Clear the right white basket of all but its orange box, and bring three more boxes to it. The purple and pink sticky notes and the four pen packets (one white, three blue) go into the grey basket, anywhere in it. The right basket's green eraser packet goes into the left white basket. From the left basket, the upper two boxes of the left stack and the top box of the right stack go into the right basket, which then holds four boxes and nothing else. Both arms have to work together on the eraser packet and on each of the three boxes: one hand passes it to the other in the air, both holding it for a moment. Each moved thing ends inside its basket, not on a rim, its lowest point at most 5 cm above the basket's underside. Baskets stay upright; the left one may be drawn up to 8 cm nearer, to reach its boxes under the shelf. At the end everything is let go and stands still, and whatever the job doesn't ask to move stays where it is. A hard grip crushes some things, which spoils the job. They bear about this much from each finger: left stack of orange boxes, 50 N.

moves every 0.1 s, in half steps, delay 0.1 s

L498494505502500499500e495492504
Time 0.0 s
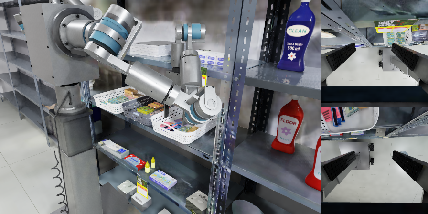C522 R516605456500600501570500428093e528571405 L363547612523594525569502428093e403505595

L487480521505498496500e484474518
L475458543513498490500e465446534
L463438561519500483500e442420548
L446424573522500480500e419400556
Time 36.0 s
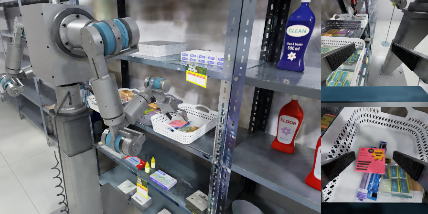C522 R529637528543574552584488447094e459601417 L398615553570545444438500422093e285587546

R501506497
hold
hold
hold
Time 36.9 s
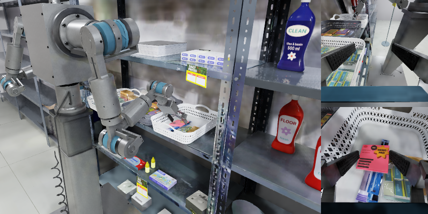C522 R529638529541573555585492448078e457601416 L398615553570545444438500422093e285587546

R499502498500500500491
R499502498500500500491
hold
hold
R498478501
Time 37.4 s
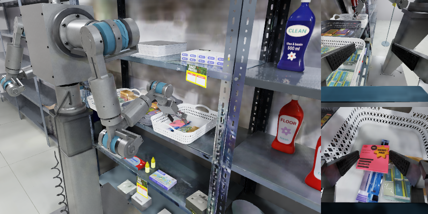C522 R529638529541573555585492448078e457601416 L398615553570545444438500422093e285587546

R498456501
R485436506504502498490
R471424514507504497490
R465422515508504499490
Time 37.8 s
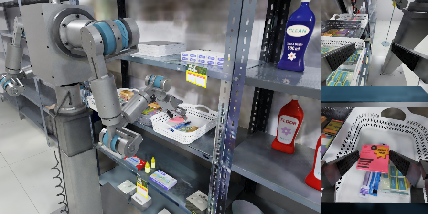C522 R527629528542573554584491447078e456600419 L398615553570545444438500422093e285587546

R465422515508504499490
R471434514506504498490
R477446512506502498490
R490470507
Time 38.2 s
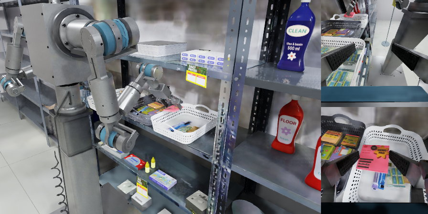C522 R520615531544570556583492445078e452599424 L398615553570545444438500422093e285587546

R496492502
hold
hold
R497500508e504500505
R482502525502502506490e511500515
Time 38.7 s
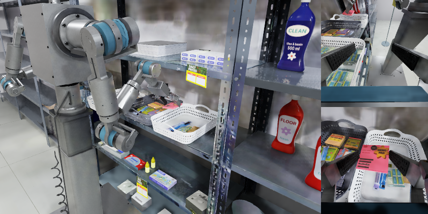C522 R519613532544569557583493444078e452599426 L398615553570545444438500422093e285587546

R463506546502502510490e521500524
R448510561502502510490e529498533
R442512568501504508490e534498535
R443516565500506506490e540496539
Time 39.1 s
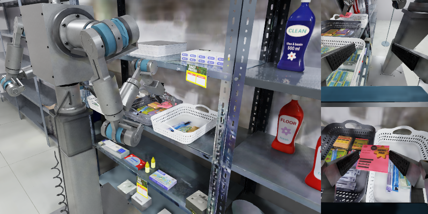C522 R510615542541571557582500442078e457599431 L398615553570545444438500422093e285587546

R450518560500506504490e543492540
R460520549498508501490e542490539
R473518540499510498490e540490538
R486514530500510496490e535490531
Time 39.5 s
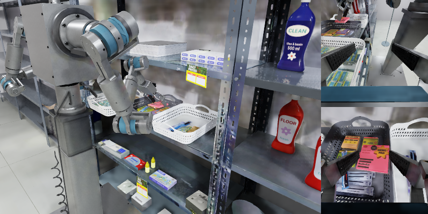C522 R500620553542573554578503437078e465597439 L398615553570545444438500422093e285587546

R496510521500508494490e526490526
R499504513500506496490e516494517
R500500504e508498508
hold
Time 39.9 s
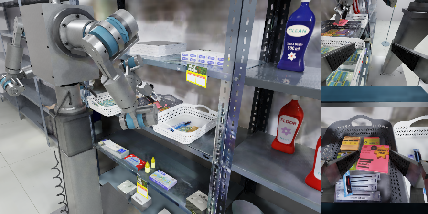C522 R499622557546572552574501433078e470596444 L398615553570545444438500422093e285587546

hold
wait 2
R500514511e483500501
R501548528497500503490e444500502
R494580533495500504490e414498502
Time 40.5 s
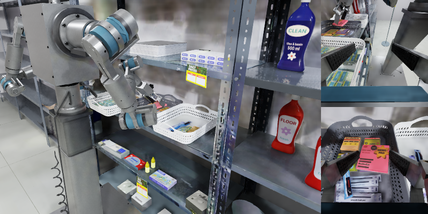C522 R499624559547572552574500433078e467596444 L398615553570545444438500422093e285587546

R488572523495500504490e426496499
R490534507e465498500
R496506502
hold
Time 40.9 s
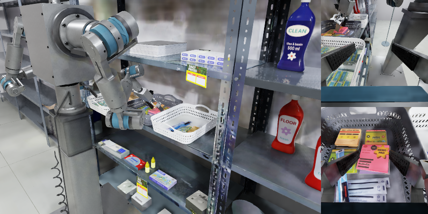C522 R498634563545574550574501433078e456595445 L398615553570545444438500422093e285587546

hold
hold
R500500500500500500516
R500500500500500500516
R499500498500500500513
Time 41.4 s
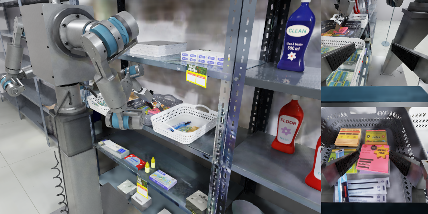C522 R498634563545574550574501433085e456595445 L398615553570545444438500422093e285587546

Re532504499
R500480500e540500507
R504460498
R492444492505500496500
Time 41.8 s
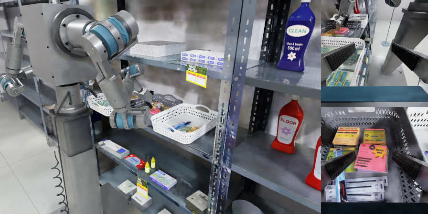C522 R499633562545574549574500433092e460595445 L398615553570545444438500422093e285587546

R480434484508500494500
R480442484507500495500e522504495
R483454485505500496500e530502500
R493476494
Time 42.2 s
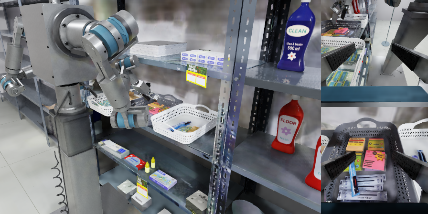C522 R495620560547570553574501433092e460595445 L398615553570545444438500422093e285587546

R498496496
hold
hold
hold
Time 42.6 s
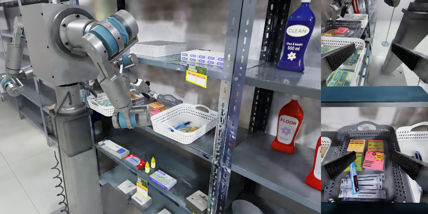C522 R495618559548570554574500433092e462595445 L398615553570545444438500422093e285587546

hold
hold
hold
hold
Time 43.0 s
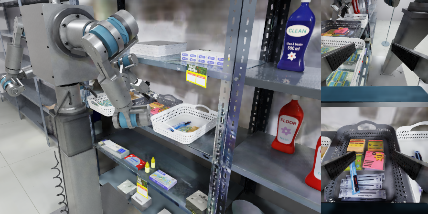C522 R495618559548570553574500433092e462596445 L398615553570545444438500422093e285587546

R504498498e496502495
R513498490502500506500e483504485
R534496477504500509500e467508473
R557500456502500510500e454508463
R583506435501504508500e450506458
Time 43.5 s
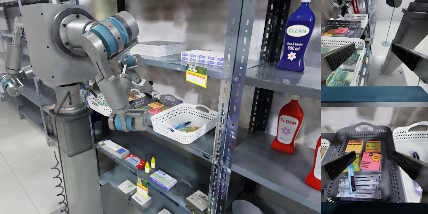C522 R500617556545570555575504434092e458596441 L398615553570545444438500422093e285587546

R603514411500510504500e448504455
R613520392497512499500e448502455
R606524386495512498500e454500459
R585522397494510496500e466498466
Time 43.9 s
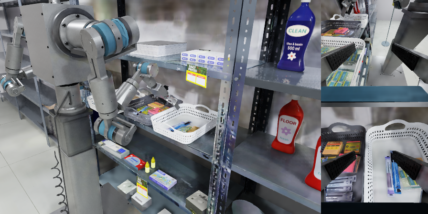C522 R522619536548572551571503430092e448597433 L398615553570545444438500422093e285587546

R552514433497508497500e479498476
R517506473e492500491
R502502495
hold
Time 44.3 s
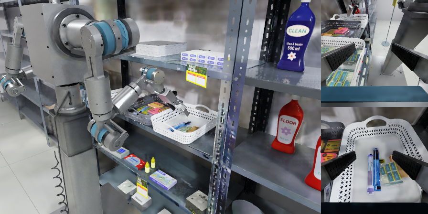C522 R531622524551572547567501426092e444597428 L398615553570545444438500422093e285587546

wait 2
R504516509501498497500e513506486
R511560521502496495500e542516450
R515602520502496495500e562522426
R514592507e553514436
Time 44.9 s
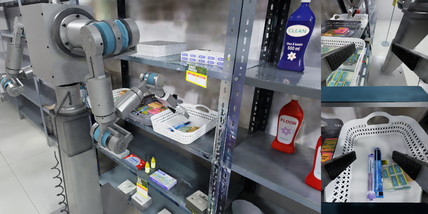C522 R533630528552570549568501427092e448599423 L398615553570545444438500422093e285587546

R507544497e525506472
R504508498
hold
hold
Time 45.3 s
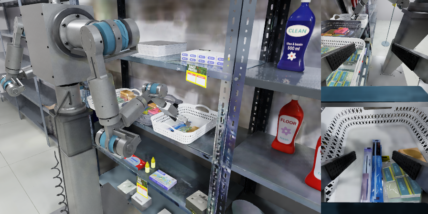C522 R534639527552570549569499428092e454600416 L398615553570545444438500422093e285587546

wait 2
R500500500500500500460
R500500500500500500460
R500500500500500500460
R500498500500500500468
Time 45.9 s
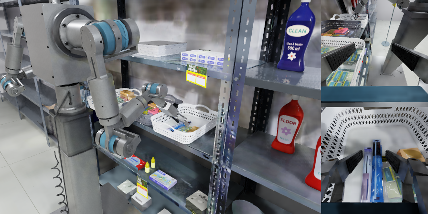C522 R534639527552570549569499428054e454600416 L398615553570545444438500422093e285587546

R500500500500500500485
R500500500500500500492
R499500498500500500492
R500500500500500500492
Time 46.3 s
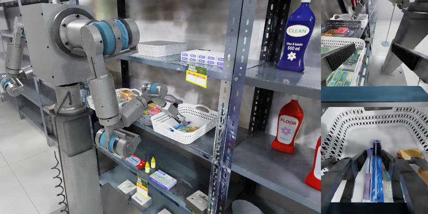C522 R534639528552569550569500428039e454600416 L398615553570545444438500422093e285587546

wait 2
R496476502
R495454504
R480438519500496500490
R465432534
R458430539501494502490
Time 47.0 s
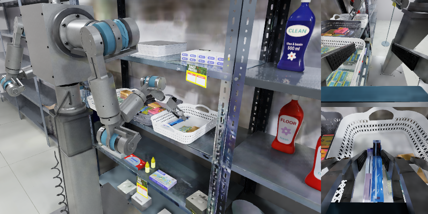C522 R531629530551570550570500429039e454600421 L398615553570545444438500422093e285587546

R456430540501494502490
R465440534502496499490
R470452528502496499490e518496533
R485474515e522498517
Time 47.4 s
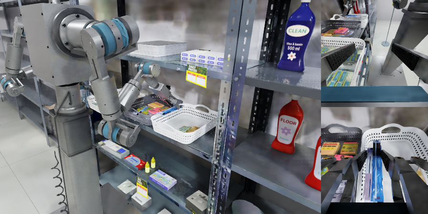C522 R522616538549570552573501431038e453598431 L398615553570545444438500422093e285587546

R498490505
hold
hold
R487504516500498500490e504500505
R451508558503492503490e514498518
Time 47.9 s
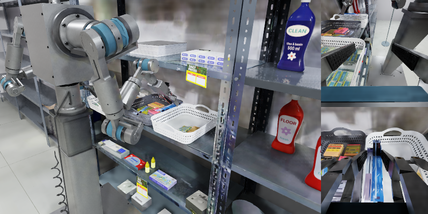C522 R521614540548570553573501432038e456598434 L398615553570545444438500422093e285587546

R406518601504484505490e524496531
R376528622503480503490e533492542
R367542617501480502490e540488548
R380556596498484496490e544486547
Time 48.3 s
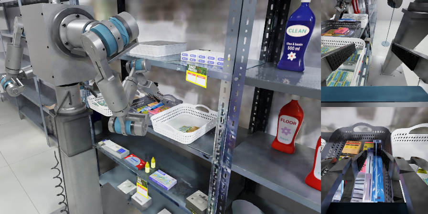C522 R500620560540570559580505440038e461597440 L398615553570545444438500422093e285587546

R407560572497488493490e542484543
R440552547497492493490e534486535
R472532525498494494490e520490522
R491512508e508496509
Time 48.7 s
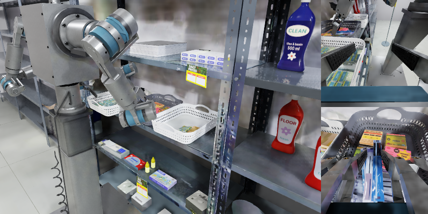C522 R483631573538570561584501446038e468595447 L398615553570545444438500422093e285587546

hold
hold
hold
hold
R500498500500500500540
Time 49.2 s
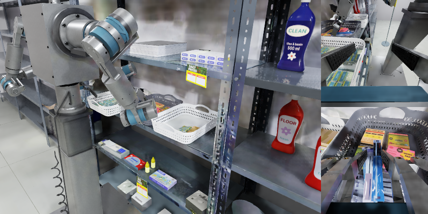C522 R482632574538570561585500447038e469594448 L398615553570545444438500422093e285587546

R500500500500500500540
R500500500500500500540
R500498500500500500527
R504480498500502500515e517492515
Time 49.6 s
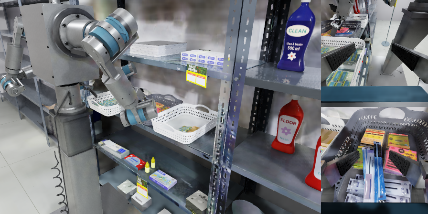C522 R482632574538570561585500447083e470594448 L398615553570545444438500422093e285587546

R503460497500502500507e522488521
R519448477497502499500
R532446458495504498500
R539450449495506498500
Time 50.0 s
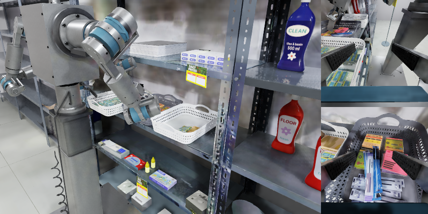C522 R483624571539570560584500446092e473593451 L398615553570545444438500422093e285587546

R537450450495508498500
R539450449495508498500
R537450450495506498500e534488509
R532458458495506498500e534488509
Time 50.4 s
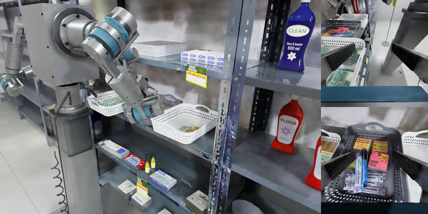C522 R491613560543572555581496442092e477592451 L398615553570545444438500422093e285587546

R529464466497504497500
R514480481
R504496494
hold
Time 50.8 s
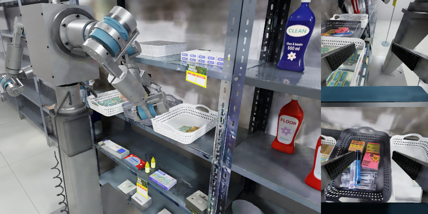C522 R496607554545572553580494440092e481590452 L398615553570545444438500422093e285587546

hold
R507504495e492504492
R526512474499504503500e477518471
R556528442497510503500e458534442
R585544408494514502500e443540416
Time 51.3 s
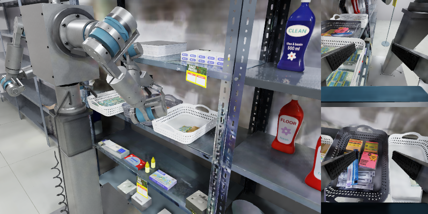C522 R500609551545573551579494439092e477593448 L398615553570545444438500422093e285587546

R609558372490520498500e431540399
R618564342484522494500e429530393
R610560328479520491500e435520402
R589548345478518490500e446510419
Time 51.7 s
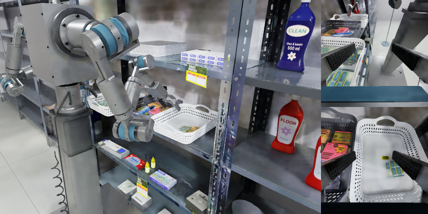C522 R522620523554575538570486430092e465600429 L398615553570545444438500422093e285587546

R552530398486512493500e466504449
R517512458495504498500e486500478
R502502490
hold
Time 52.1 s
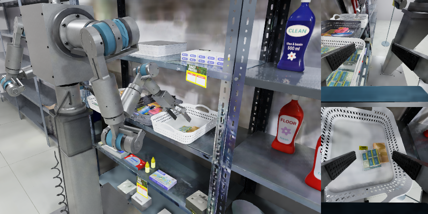C522 R532625505559576528564477427092e458601419 L398615553570545444438500422093e285587546

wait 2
R503518501499492498500e502502475
R500554500499472498500e509502418
R490578491499462498500e511496376
R487564484502470499500e508490395
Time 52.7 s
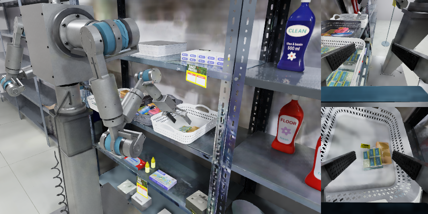C522 R532631506556575536573476436092e459601410 L398615553570545444438500422093e285587546

R492528491501486502500e503494451
R498506496
hold
hold
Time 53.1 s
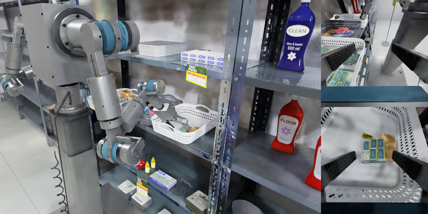C522 R531638504552575541579476444092e460600398 L398615553570545444438500422093e285587546

hold
R500500500500500500460
R500500500500500500460
R500500500500500500468
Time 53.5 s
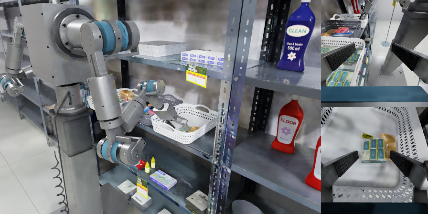C522 R531637504552575541579476444073e460600398 L398615553570545444438500422093e285587546

R500500500500502500488
R500500500500502500492
R500500500500500500492
R500500500500500500492
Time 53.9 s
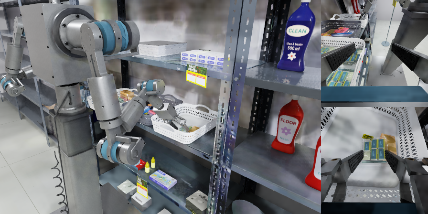C522 R531637504552575541579476444058e460600400 L398615553570545444438500422093e285587546

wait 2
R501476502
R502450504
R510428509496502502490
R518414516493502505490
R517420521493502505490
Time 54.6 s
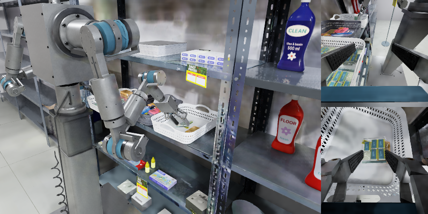C522 R532627505551577538579475444057e464601408 L398615553570545444438500422093e285587546

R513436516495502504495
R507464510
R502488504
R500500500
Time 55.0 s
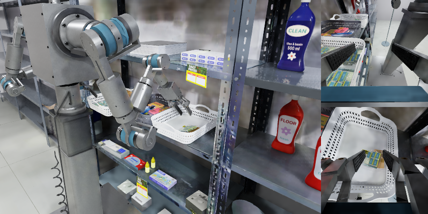C522 R534615508550579536579476443048e471600424 L398615553570545444438500422093e285587546

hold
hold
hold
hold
